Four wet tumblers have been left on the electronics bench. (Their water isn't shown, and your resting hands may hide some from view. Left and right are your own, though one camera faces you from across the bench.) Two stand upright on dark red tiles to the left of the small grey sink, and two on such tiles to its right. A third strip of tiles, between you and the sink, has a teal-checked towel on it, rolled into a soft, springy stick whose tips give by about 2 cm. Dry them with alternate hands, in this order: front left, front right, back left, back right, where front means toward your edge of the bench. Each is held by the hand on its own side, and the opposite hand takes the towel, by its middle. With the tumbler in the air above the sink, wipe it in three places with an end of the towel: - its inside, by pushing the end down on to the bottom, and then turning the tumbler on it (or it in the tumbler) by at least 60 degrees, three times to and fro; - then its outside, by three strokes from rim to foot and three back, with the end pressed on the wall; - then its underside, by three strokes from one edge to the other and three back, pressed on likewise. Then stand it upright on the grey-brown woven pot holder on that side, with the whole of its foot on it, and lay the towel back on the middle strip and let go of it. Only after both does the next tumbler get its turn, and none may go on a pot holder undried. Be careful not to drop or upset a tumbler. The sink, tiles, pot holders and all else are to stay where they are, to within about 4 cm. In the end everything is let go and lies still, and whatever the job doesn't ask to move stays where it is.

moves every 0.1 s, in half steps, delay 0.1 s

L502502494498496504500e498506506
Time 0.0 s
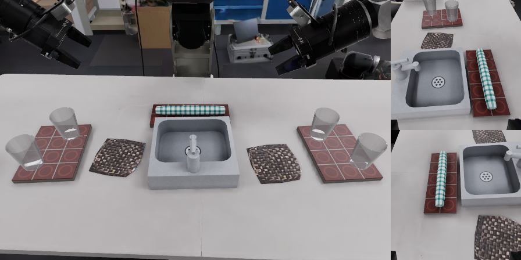C544 R433583410575566505500508400088e386540471 L553582400415552502503502600088e620530460

L509506478496482514500e489524520
L525514457493462526500e477544543
L549526445489444532500e464560561
L579544446487428534500e448568575
L611566461489414530500e434568586
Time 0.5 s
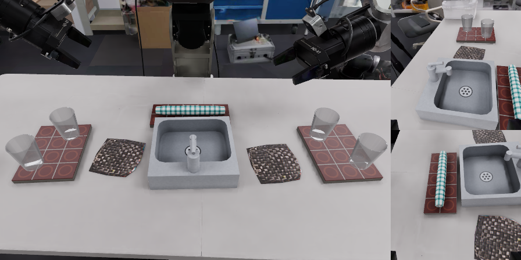C544 R433583410575566505500508400088e386540471 L560586391410533471472508596088e614539468

L638590492495406522500e420560590
L651608530500404516500e414550586
L644616568508410510500e412538576
L623612593514422504500e420526564
L588590592514440500500e435514548
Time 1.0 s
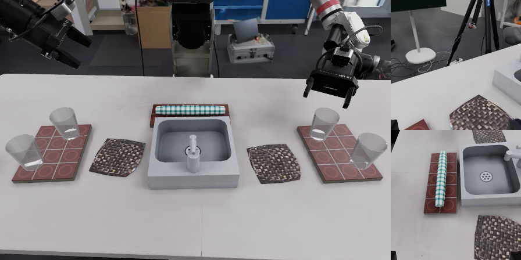C544 R433583410575566505500508400088e386540471 L597613398462522410408501539088e594553489

L552556565510464500500e461508527
L521522529504486500500e484502510
L506504506
hold
hold
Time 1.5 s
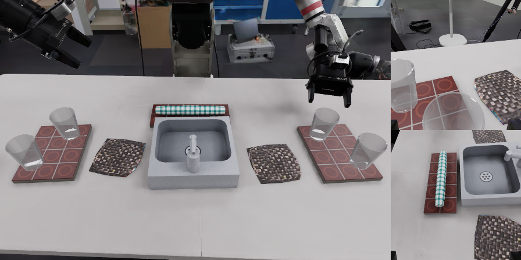C544 R433583410575566505500508400088e386540471 L603619406476526406403500525088e587555493

hold
L500510496e500506492
L496532484e503520470
L487552466498500502500e507532444
L485560456e508536428
L489554456e506532430
L493534468502500498500e503520452
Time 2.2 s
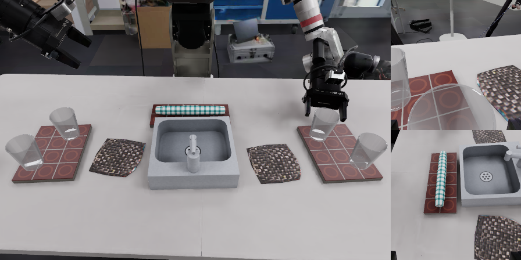C544 R433583410575566505500508400088e386540471 L601630400477525406403500524088e588560484

L498514486e502506482
hold
hold
hold
hold
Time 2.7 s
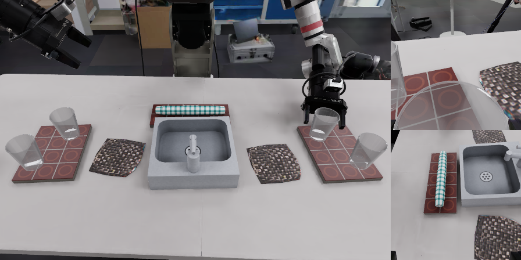C544 R433583410575566505500508400088e387541471 L601633397477526406403500524088e588562479

R506508500e502504502
R520532499500504496500e510516504
R544564499500508490500e522534507
R566590504502508488500e534546509
R590606512502508488500e544556509
R615614523500506488500e554560513
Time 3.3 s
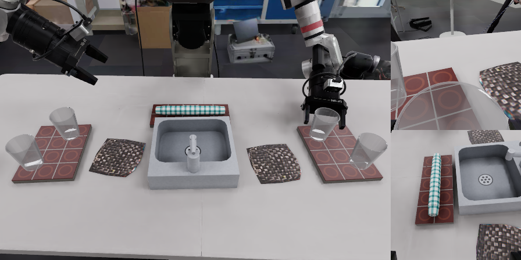C544 R443598410579562501495508400088e392547473 L601633397477526406403500524088e588562478

R635612536500502486500e560560512
R647602544498498488500e564556508
R651584550494496490500e564550508
R647562554492492490500e562542508
R629544551492492490500e554534505
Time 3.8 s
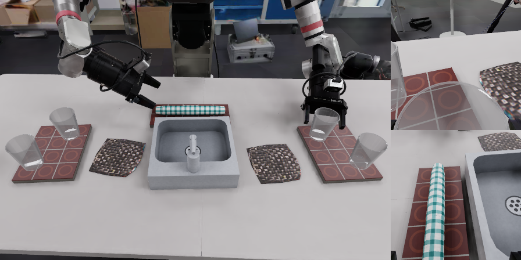C544 R479624420584554498495504400088e407561476 L601633397477526406403500524088e588562478

R601526539494494492500e542524503
R561514526496496496500e526514501
R524504509e510506500
R504502500
hold
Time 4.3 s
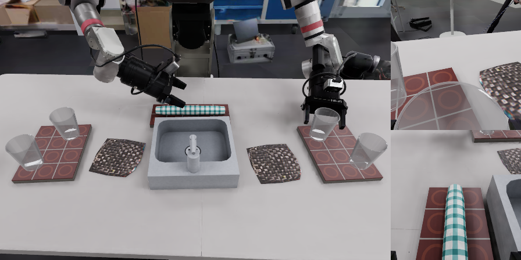C544 R496629427587550499499500400088e415566476 L601633397477526406403500524088e588562478

hold
hold
R508506500500498516474 L500500500500500500460
R512512500501498530474 L500500500500500500460
R516510500497498534485 L500500500500500500460
R512512500497500534500 L500500500500500500460
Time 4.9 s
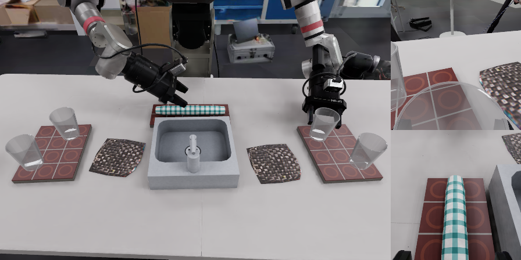C544 R497632427576565500499501400063e416567475 L601633397477526406403500524066e588562478

R514510502499498534500 L500500500500500500460
R512514500499498534500 L500500500500500500460
R512514498499498534500
R512514500501498534500
R512514500499498534500
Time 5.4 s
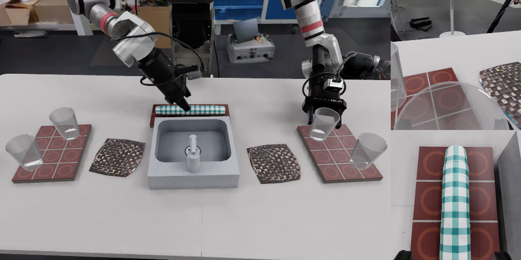C544 R499636427554584500499501400063e424570474 L601633397477526406403500524066e588562478

R508516500499500534500
R508520502501500526500
R508522500501498520500e509508454
R504524500500498512500e487504450
R500524498
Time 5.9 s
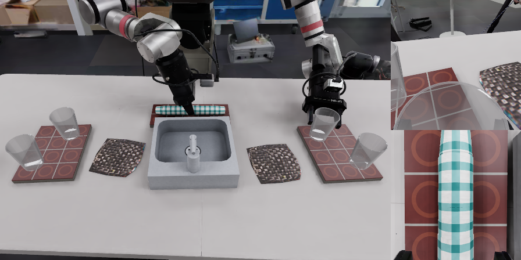C544 R502641427532595500499501400063e433573468 L601633397477526406403500524066e588562478

R498522502
R500518502e485498478
R502510500500500500460e485498478
R496504498498500500460
R498500502500500500460
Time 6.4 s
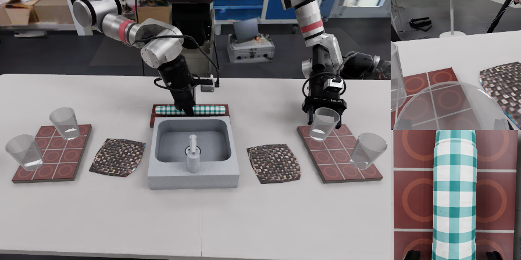C544 R502645427531595500500500400040e430573462 L601633397477526406403500524066e588562478

R498500502500500500469
R498500502500500500469
R498500504502500500469
R500492504 L500492500
R500486502 L500484500
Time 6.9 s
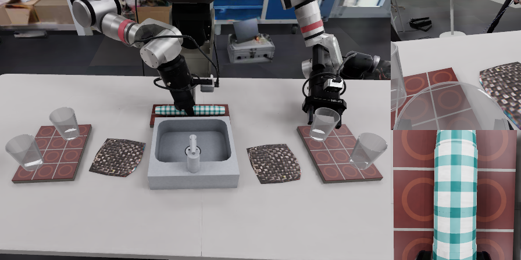C544 R501645427531595500500500400032e429573462 L601633397477526406403500524066e588562479

R500456484502500490490 L490466500498510502490
R499430472502498482490e455488467 L480454501498520504490
R499418458501496472490e441482460 L452448499496532506490
R501414458503494464490 L428448498496538506490
R499414454503498462490 L420448498496540506490
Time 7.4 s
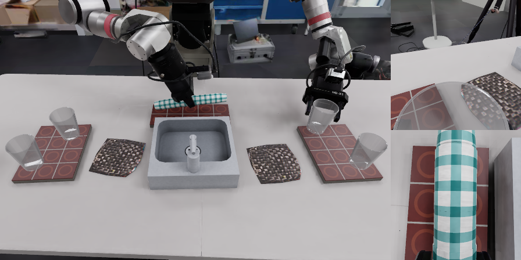C544 R502630423546589505503503400032e422571457 L594623396461524411408498540066e593557483

R501414456503498462490 L420448500496540506490
R501416458505496462490 L422448500496538506490
R499416458505496462490 L424450498496538506490
R499420458503498462490 L426452500496540506490
R497422458503498462490 L426450498496540506490
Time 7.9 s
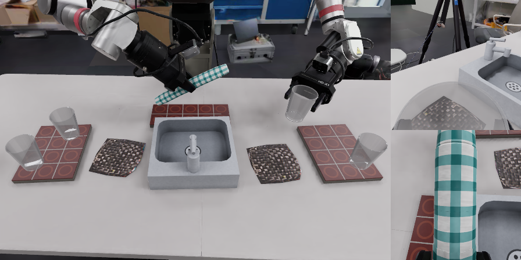C544 R503608414574566511509506401032e412566452 L574611396431518430428495569066e601551481

R497436466505496464490 L436456498496540506490
R499448470505496464490 L446462499494540508490
R500474484503500478490 L472480497496522504490
R500492492502502494490 L492496498
hold
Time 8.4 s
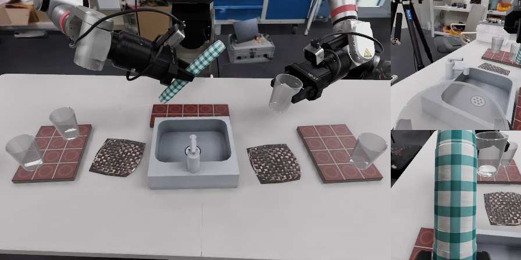C544 R502596408588544515514507401032e410565451 L562602396414513451450495586066e606549473

hold
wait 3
R502496498500498496490e502500496
R504486496502496490490e504500490
R506474494506494484490e504500482
R510460492509492476490e505498474
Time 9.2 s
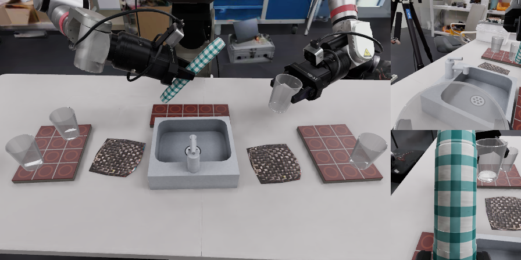C544 R503594408590539518516508402032e411565449 L562602396414513451450495586066e606549473

R510448484509490470490e507498468
R505436478507492464490e509498466
R503428468507496460490e509496466
R497426460505498460490e509494466
R493426458503500464490e509494468
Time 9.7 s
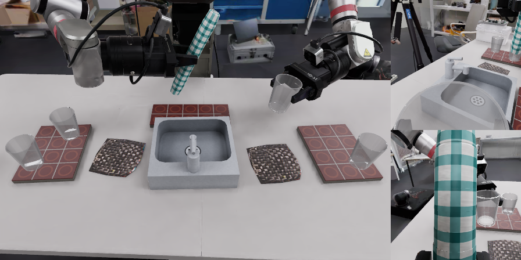C544 R504578402596508525525508404032e412564442 L562602396414513451450495586066e606549473

R491434460503502468490e507494474
R491450466501504474490e507496480
R493470478500504484490e504498488
R498488490500502494490e502498494
R498496496
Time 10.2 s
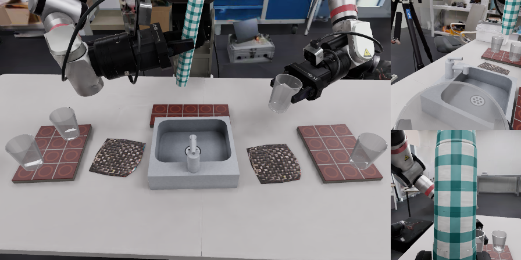C544 R503565395596486524524505403032e414563436 L562602396414513451450495586066e606549473

hold
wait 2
L472512497502502502490e492512494
L396540491506508502490e467540481
L301556483508516504490e435570464
L231538481502524506490e411584446
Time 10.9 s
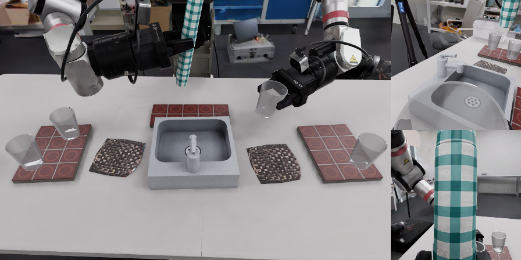C544 R502565394596486523524505403032e414563436 L547609395412515454453491588066e602554470

L211502484492526506490e398578437
L246468493486524506490e406558440
L334462500488516506490e437534460
L434480500494506504490e476512483
L488498498
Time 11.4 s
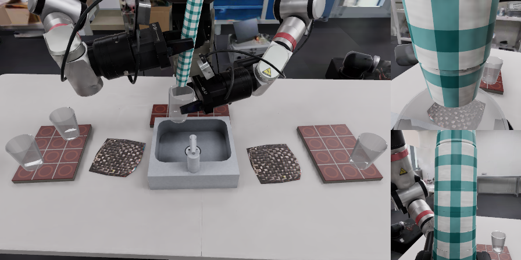C544 R502565394596486523524505403032e414563436 L491608393405509470469495595066e582569459

hold
hold
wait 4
L504478502498516498490
L508456504496532498490
L512422500490540500490
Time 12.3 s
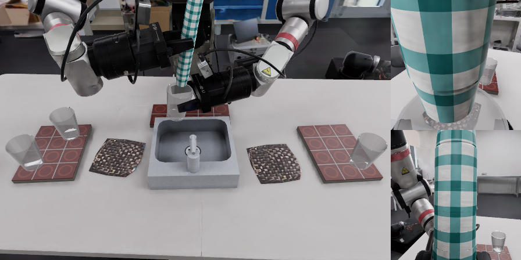C544 R502565394596486523524505403032e414563436 L492604393402509480480496598066e586566452

L514404504490540500490
L516402502490540500490
L514410504492540500490
L510432500494534500490
L508450500494528500490
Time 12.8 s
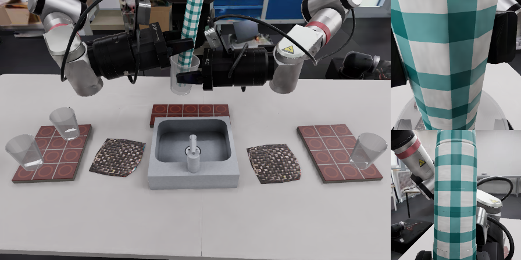C544 R502565394596486523524505403032e414563436 L495583394401508512512502599066e594558437

L504478500496514500490
L502492498
hold
hold
R500502500496514500490 L500500498502488500490
R502502498494528500490 L500500498506474500490
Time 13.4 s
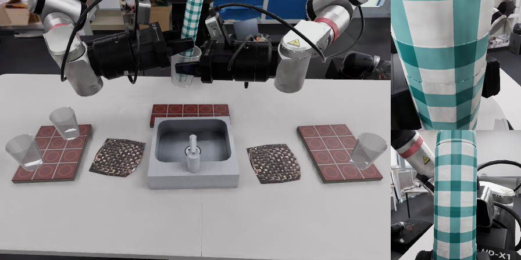C544 R503565394597486522522504403032e414563438 L496579394402509519520504598066e595556432

R498502502496536498490 L500498502508468500490
R498500500494538498490 L500498502506466500490
R498502500494538500490 L502498500506466500490
R500500500494540500490 L502498500506464502490
R498500500494540498490 L502498500506464502490
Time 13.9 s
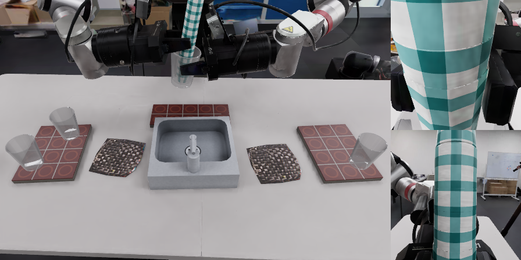C544 R503565393599486490490497401032e411566456 L496579393401509490489499599066e600556445

R498500502494538498490 L500498502506466502490
R498500500496538500490 L498496502506468500490
R498498500496536498490 L498496504508470502490
R500500502500504498490 L498496506502496502490
R502502504506476500490 L498498506496522500490
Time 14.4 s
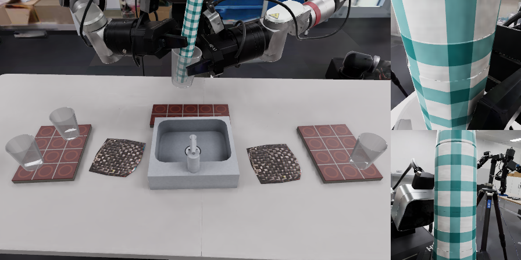C544 R503565393591484462461493408032e416567472 L496579393407510464463493593066e601557456

R498500498506464502490 L500496498492532500490
R498498500506462500490 L500498498492534500490
R500498500506462500490 L500498496492534500490
R500500500506462500490 L500496496492534500490
R500500500506462500490 L500496498492534500490
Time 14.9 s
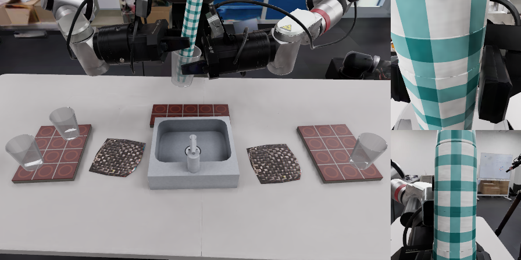C544 R502565394599485492492498400032e411566455 L496579394401509492492499600066e600557446

R500500500506462502490 L500496498494534500490
R502500502506462502490 L498498498494534500490
R502500502506464500490 L498498498494532500490
R502500500502496500490 L498498496498504500490
R504500498496524500490 L498498496502478500490
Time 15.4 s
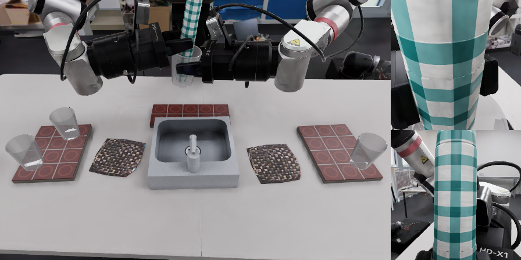C544 R503564394597486520520503402032e413563440 L496579393402509517518504598066e596556435

R498504502496536500490e474506571 L500500502506468500490
R498500498494538500490e480506575 L500498500508466500490
R498502502494538500490 L502498502508466502490
R498500500494538498490 L502498502506464502490
R498500502496538498490 L502498500506464500490
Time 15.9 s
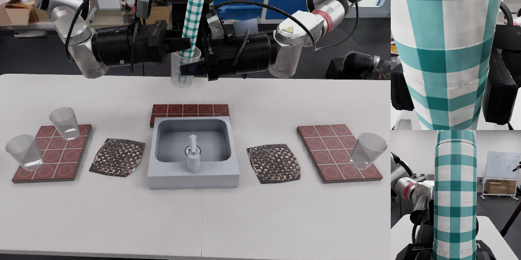C544 R503565393598486487486497401032e411565457 L496579393401509486486498599066e600557447

R498500500494540498490 L500496502506466500490
R498500500494538498490 L500498504506468502490
R498500500496536498490 L500498504506470502490
R498500502502506500490 L498496504502496500490
R500500504506476500490 L496496506496522500490
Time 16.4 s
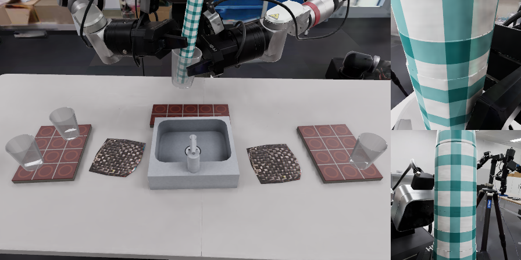C544 R502565393591484462461493408032e415566472 L496579393407510464463494593066e601557457

R500498500506464500490 L500498498492532500490
R500498498506462500490 L500498496494534500490
R500500498506462502490 L500496496494534500490
R500500500506462502490 L500496498492534500490
R502500502506460500490 L500498498492534500490
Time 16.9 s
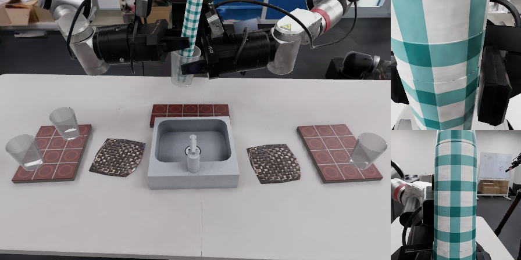C544 R502565394599486492491498400032e410565455 L496579394401509492492498600066e600557446

R502500502506460500490 L500498498492534500490
R500500502506464500490 L500498498494534500490
R500500502506466500490 L498496498494532500490
R502500498502494500490 L498498496498504500490
R504500496496524500490 L498498496504478500490
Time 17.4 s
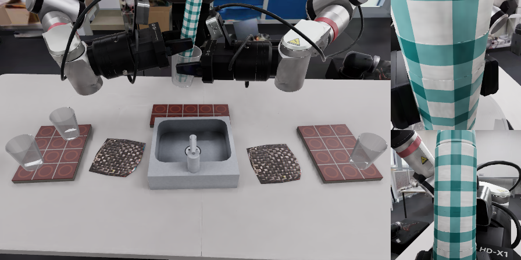C544 R502565394597485521521503402032e412562439 L496579394402509518519504598066e596556433

R498502502494536500490 L500500502506468500490
R498500502494538500490 L500498500506466502490
R498500500494540500490 L502498502506464502490
R498502500496540498490 L502498500506464500490
R498500500496538498490 L502496502508466500490
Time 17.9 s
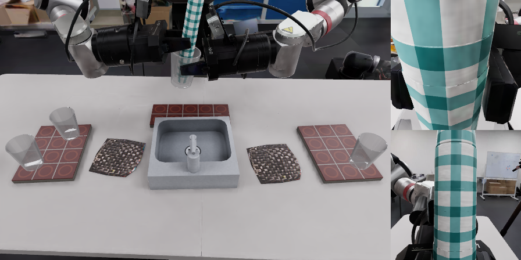C544 R503565393598486486486497401032e410565457 L496579393401509486486498599066e600557447

R498500500494538500490e512504578 L500498502508466502490
R498500500494538500490 L500498502506468502490
R500500502496534498490 L498498502506470502490
R502500504502504498490 L498496504500496500490
R502500504506476498490 L496496508496522500490
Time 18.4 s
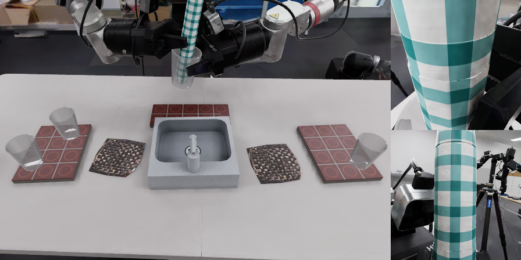C544 R502565393591485462461493408032e414566471 L496579393407510464463494593066e601557456

R500500500504464500490 L500496498492532500490
R498500500506462502490 L502498498492534500490
R498500500506462502490 L502498496494534500490
R500500500506462500490 L500498496494534500490
R502500500508462500490 L500496496492534500490
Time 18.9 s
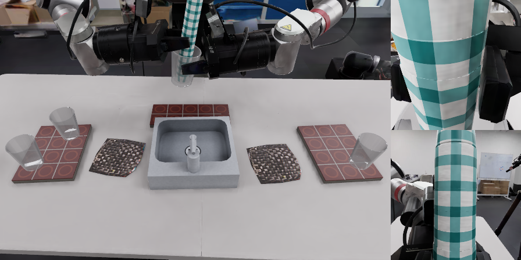C544 R502565394599486492492498400032e410564454 L496579394401509492492498600066e600557446

R502500500508462500490 L498496498492534500490
R502500502506462500490 L498498500494534500490
R502500502506464502490 L498498500494532500490
R502498500504480500490 L498498498496518500490
L498496496
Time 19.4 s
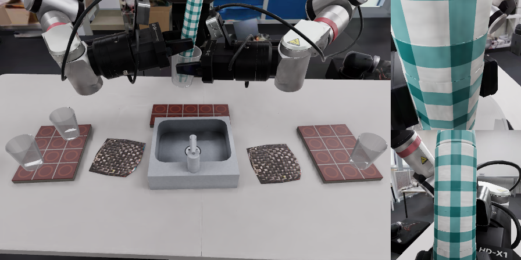C544 R502565394596486523524504403032e412562436 L496579394402509520521504598066e595556432

hold
hold
hold
R504490502500502500490 L498510500500496500490
R504478502498506500490 L496522500500494500490
R504472502498508500490 L494530500502494500490
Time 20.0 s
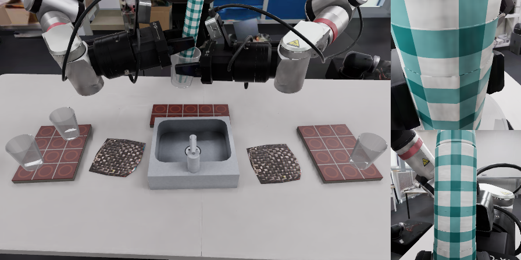C544 R503563394596485523524504403032e412561435 L496580394402509520520504598066e594556432

R502470498498506500490 L494532500502494500490
R502470498498506500490 L496532500502494500490
R502470498498508500490 L496532500502492500490
R504472500498508500490 L496532500502492498490
R504472498498506500490 L496532502502494498490
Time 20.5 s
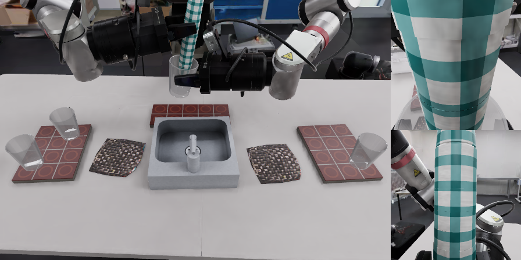C544 R504556394597486517518503402032e409560438 L494587394401508514514503599066e592560434

R502470498500506500490 L496532502502494500490
R500482498 L496520502
R490496494486510506490 L508508502500494500490
R482504486472516511490 L520502499500490500490
R478504483468518513490 L524502501500488498490
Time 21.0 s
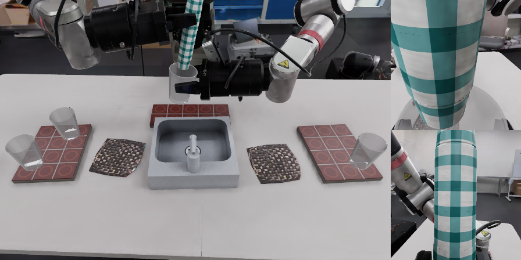C544 R504552394599490512511496401032e406559440 L494592394401508509509502600066e591561438

R478508483468518513490 L524500501500488498490
R476510485468518513490 L524500503500490500490
R478512485472518513490 L524500503500490500490
R478512485472518513490 L522498503502490500490
R478514485472516511490 L520498501502490500490
